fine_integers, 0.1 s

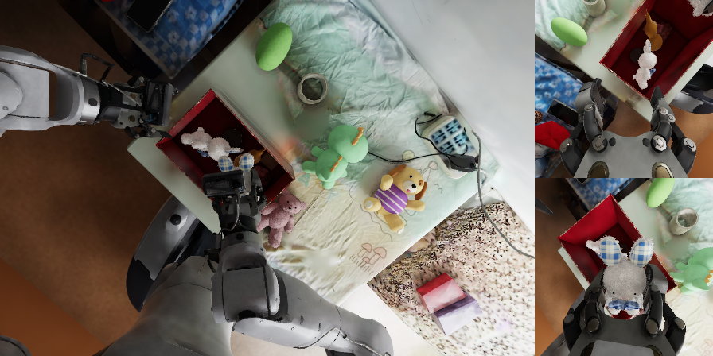R 337 91 196, 50 44 -75, 62 -78 -3, 62. L 379 278 199, 24 -56 -80, -92 -39 0, 78. Camera 462 99 810, -15 -10 -98, 52 -85 1
33703,9089,19607,-25638,-8817,-9579,6249,37863,27821,19930,22345,-14889,7559,7848

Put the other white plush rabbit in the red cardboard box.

33493,9192,19154,-25682,-8794,-9501,2196,37866,27824,19925,22336,-14889,7535,7890
